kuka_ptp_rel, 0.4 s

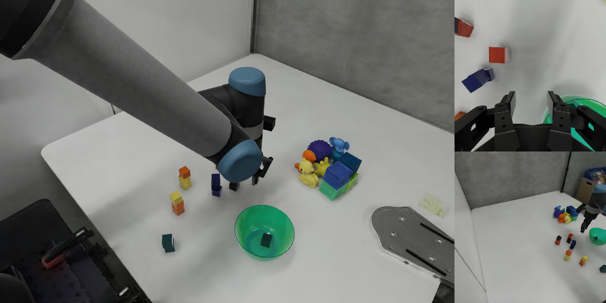R joints -201 -58 108 -142 -92 -39, 590 -90 137, 2 -5 -100, 31 -95 5, 43. Camera 183 -406 707, 53 50 -68, 70 -72 1

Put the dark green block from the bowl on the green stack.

PTP_REL {A1 -8.22, A2 0.04, A3 5.62, A4 -9.04, A5 -1.72, A6 -11.47}
GRIP(42.4)
